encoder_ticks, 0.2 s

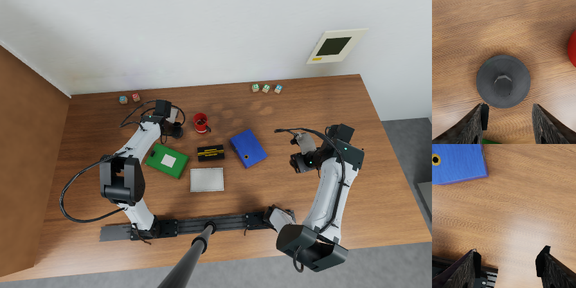R joints -34 74 71 -78 -9 -46, 209 -354 215, 21 4 -98, 21 -98 0, 57. L joints -12 114 83 -38 1 0, 442 155 80, 32 -9 -94, -20 -98 2, 44. Camera 55 -27 896, 34 -2 -94, -8 -100 -1
1665,2892,2856,1160,1946,1530,57,1914,3348,2988,1613,2057,2046,44

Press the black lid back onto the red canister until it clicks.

1665,2892,2856,1160,1946,1530,57,1916,3346,2993,1616,2043,2046,45
